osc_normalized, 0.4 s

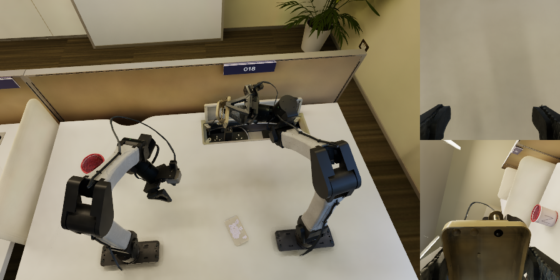R 381 -65 316, 15 98 12, 30 7 -95, 52. L 186 160 106, -31 -52 -80, -95 19 24, 63. Camera -153 32 969, 53 -3 -84, -8 -100 -1

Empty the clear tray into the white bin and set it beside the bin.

[0.001, 0.001, -0.003, 0.000, 0.003, -0.002, 0.74, -0.106, -0.251, -0.049, -0.093, -0.029, -0.304, -0.67]
